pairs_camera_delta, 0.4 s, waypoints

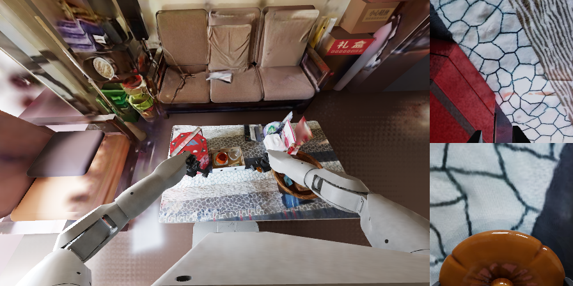R 364 194 1061, 2 51 86, -35 -80 49, 64. L -131 186 855, 1 51 86, -39 79 -47, 17. Base. Camera 1035, -2 -52 -86

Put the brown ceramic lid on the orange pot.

R: position x=-8 y=-11 z=-42 rotation rx=-1.4 ry=-0.6 rz=-1.5 grip=-6 | L: position x=+0 y=+0 z=+0 rotation rx=+0.1 ry=+0.0 rz=+0.0 grip=+1 | base forward=+0 left=+0 turn_left=+0.0
